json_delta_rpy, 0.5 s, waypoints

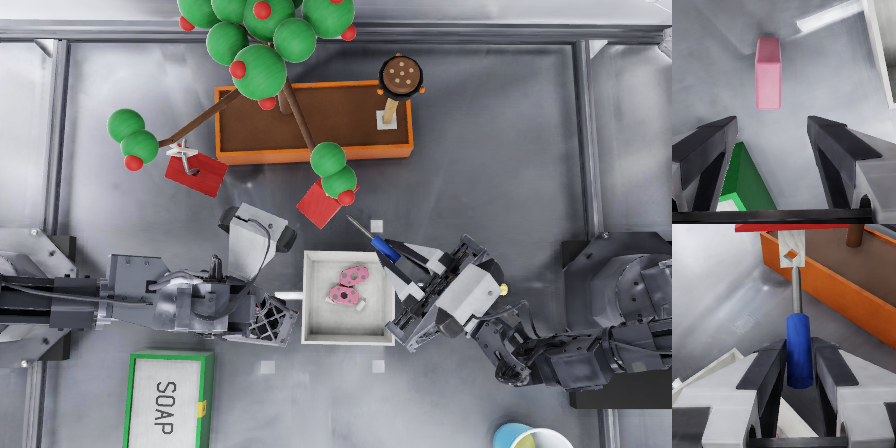R 58 -84 173, 62 70 -35, 75 -66 0, 13. L -12 104 115, -1 -1 -100, -36 -93 1, 39. Camera -6 -5 883, 14 -2 -99, 0 -100 2

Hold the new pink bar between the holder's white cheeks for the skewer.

{"right": {"rotation": {"roll": -0.1, "pitch": 0.1, "yaw": -0.1}, "grip": 0.01}, "left": {"position": {"x": 0.8, "y": 2.0, "z": -35.2}, "rotation": {"roll": 0.0, "pitch": 0.0, "yaw": -0.4}, "grip": 0.70}}
